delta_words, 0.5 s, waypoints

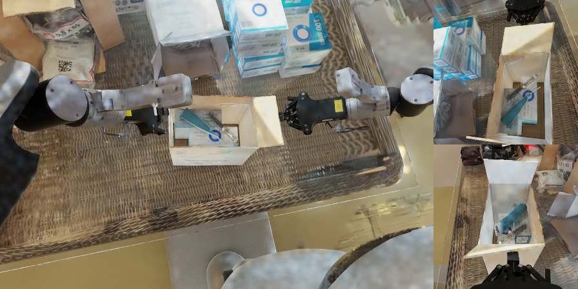R 212 609 222, -89 46 -3, -3 0 100, 0. L -42 594 217, 54 80 28, 18 21 -96, 0. Camera 855, 11 96 25, 99 -12 0

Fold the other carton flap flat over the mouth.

R left 26 up 12 near 2 tipaway 0 L right 28 down 4 tipaway 0
